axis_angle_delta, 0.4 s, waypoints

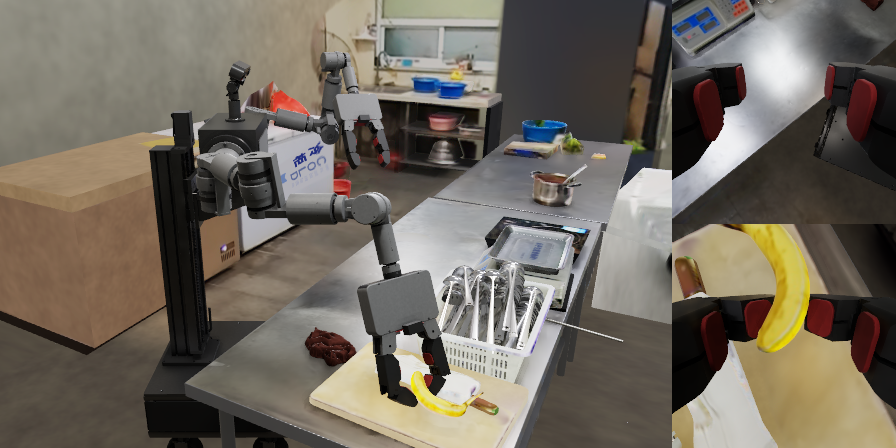R 606 -872 67, 22 -36 -91, -86 -50 0, 3. L 545 195 349, 20 -58 -79, -94 -34 1, 106. Base. Camera 412 -1988 900, 0 94 -34, 100 0 0

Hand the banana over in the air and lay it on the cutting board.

right position: 0.1 -0.2 -2.1; rotation: -0.16 0.07 0.98 0.4; gripper: 0.0
left position: 0.0 0.0 0.0; gripper: 10.6
base: 0.0 0.0 0.0
